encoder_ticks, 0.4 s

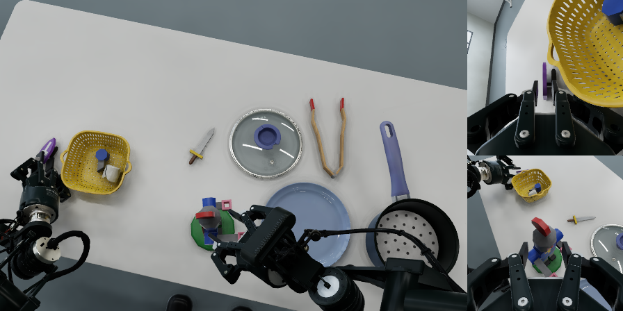R joints 94 -28 -26 119 -79 -1 -22, 297 7 203, 32 65 -69, 88 -48 -4, 52. L joints 2 18 -59 -72 -4 24 -29, 387 440 29, 79 37 -48, -19 -61 -77, 24. Camera 205 -28 992, 27 5 -96, 19 -98 0
3113,1726,1750,3403,1146,2042,1793,52,2068,2255,1377,1226,2003,2324,1713,24

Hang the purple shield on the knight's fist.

3113,1726,1750,3403,1146,2042,1793,53,2067,2253,1377,1229,2007,2324,1711,0
